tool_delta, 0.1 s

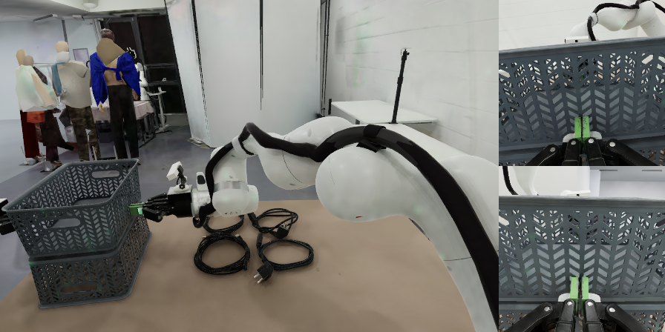R -336 381 690, -99 1 -12, -12 1 99, 0. L -567 376 660, 99 0 12, 12 0 -99, 0. Camera 554, -1 36 93, 100 3 0

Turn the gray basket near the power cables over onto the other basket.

R534494508501501508500 L534500509498501492500
